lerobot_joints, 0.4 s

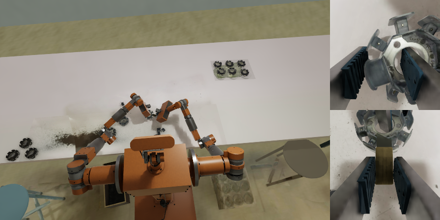R joints 134 -95 -109 -73 35 90 -40, 517 -5 83, 23 53 -82, 92 -38 1, 19. L joints -133 -94 142 -73 -35 89 15, 569 74 58, 9 -24 -97, -93 -37 0, 36. Camera -177 -35 1320, 51 -3 -86, -8 -100 -2
{"right_j1.pos": 134.3, "right_j2.pos": -94.7, "right_j3.pos": -109.0, "right_j4.pos": -72.9, "right_j5.pos": 35.4, "right_j6.pos": 89.7, "right_j7.pos": -40.0, "right_grip.pos": 21, "left_j1.pos": -132.6, "left_j2.pos": -94.1, "left_j3.pos": 142.3, "left_j4.pos": -73.1, "left_j5.pos": -35.1, "left_j6.pos": 88.8, "left_j7.pos": 14.9, "left_grip.pos": 41}

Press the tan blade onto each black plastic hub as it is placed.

{"right_j1.pos": 130.7, "right_j2.pos": -91.1, "right_j3.pos": -103.8, "right_j4.pos": -78.8, "right_j5.pos": 35.6, "right_j6.pos": 94.1, "right_j7.pos": -41.3, "right_grip.pos": 0, "left_j1.pos": -132.6, "left_j2.pos": -94.1, "left_j3.pos": 142.3, "left_j4.pos": -73.1, "left_j5.pos": -35.1, "left_j6.pos": 88.8, "left_j7.pos": 14.9, "left_grip.pos": 0}
